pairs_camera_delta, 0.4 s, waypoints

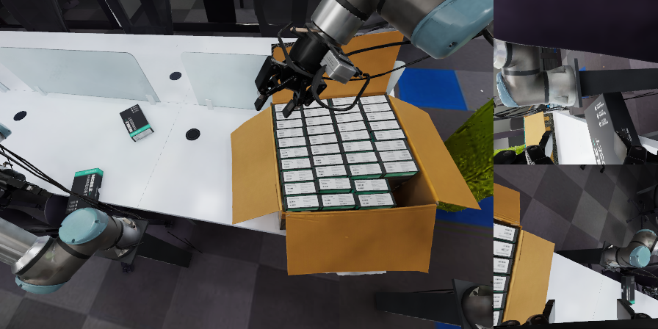R 55 -119 491, -46 57 68, -86 -9 -51, 71. L -815 118 911, 91 40 6, -20 33 92, 71. Camera 879, -10 -48 -87

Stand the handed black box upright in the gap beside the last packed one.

R: position x=+0 y=-1 z=+0 rotation rx=-0.2 ry=-0.1 rz=+0.2 grip=+1 | L: position x=+24 y=+49 z=+58 rotation rx=-5.4 ry=+2.5 rz=-8.8 grip=+1
